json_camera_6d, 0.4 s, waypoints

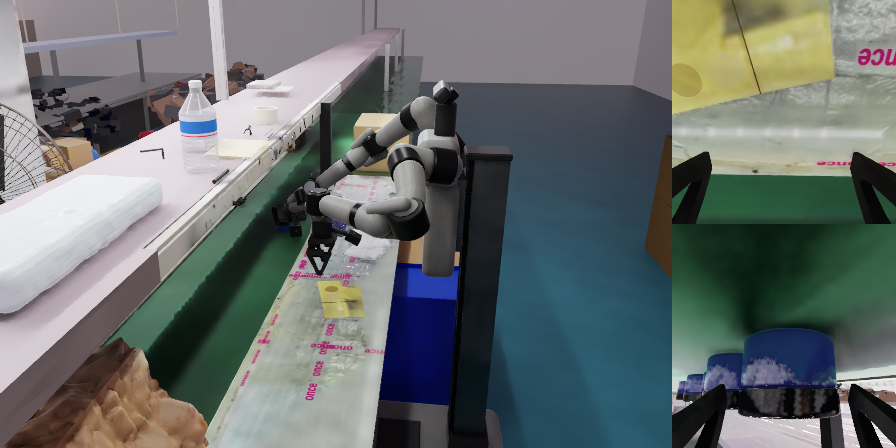R -195 -11 2352, -26 43 86, -93 13 -35, 76. L -40 116 1712, -2 94 34, -13 34 -93, 89. Camera 834, 0 -94 -34
{"right": {"position": [-0.195, -0.011, 2.352], "rotation": [0.259, 0.893, -0.369, -0.930, 0.127, -0.345], "gripper": 0.076}, "left": {"position": [-0.040, 0.116, 1.712], "rotation": [0.992, 0.059, -0.112, -0.126, 0.340, -0.932], "gripper": 0.089}}

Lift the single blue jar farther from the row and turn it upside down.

{"right": {"position": [-0.196, -0.011, 2.351], "rotation": [0.265, 0.889, -0.374, -0.926, 0.127, -0.355], "gripper": 0.045}, "left": {"position": [-0.040, 0.116, 1.712], "rotation": [0.992, 0.059, -0.112, -0.126, 0.340, -0.932], "gripper": 0.089}}
